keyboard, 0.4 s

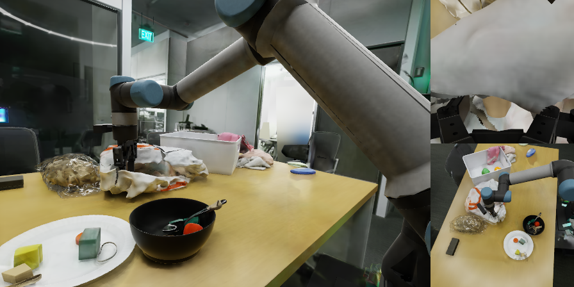R -281 204 682, 5 100 1, -2 0 100, 62. Camera 271, 1 13 99, 100 -7 0

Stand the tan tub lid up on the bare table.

> a1 f6
